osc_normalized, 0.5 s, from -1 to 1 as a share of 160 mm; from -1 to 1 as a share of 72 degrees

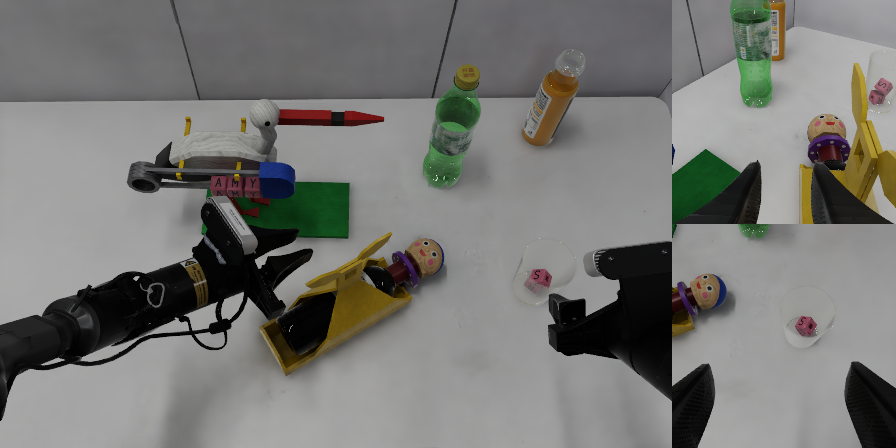R 235 -278 255, 64 9 -76, 15 -99 1, 69. L 337 39 168, 51 -78 -36, -84 -55 2, 26. Camera -1 -13 879, 46 0 -89, 0 -100 0

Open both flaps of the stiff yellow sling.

[0.000, 0.000, 0.000, 0.000, 0.000, 0.000, -0.41, -0.479, -0.303, -0.071, -0.003, -0.001, -0.001, -0.32]
